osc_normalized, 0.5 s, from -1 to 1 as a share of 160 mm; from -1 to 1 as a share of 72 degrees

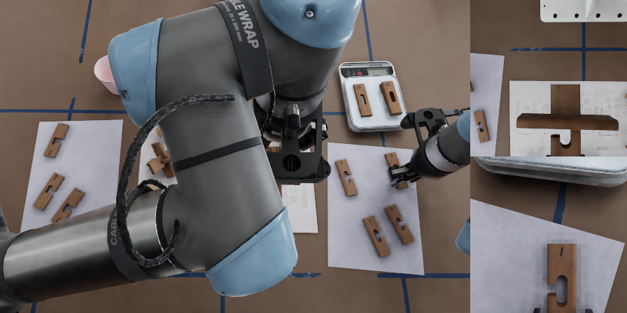R 414 -426 19, -1 0 -100, 18 -98 0, 45. L 376 -85 300, -3 0 -100, 0 100 0, 28. Camera 182 -25 809, 34 -1 -94, 0 -100 1

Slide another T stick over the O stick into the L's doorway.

[-0.004, -0.002, 0.001, 0.000, -0.006, 0.008, 0.89, 0.000, 0.000, 0.000, 0.000, 0.000, 0.000, 0.99]
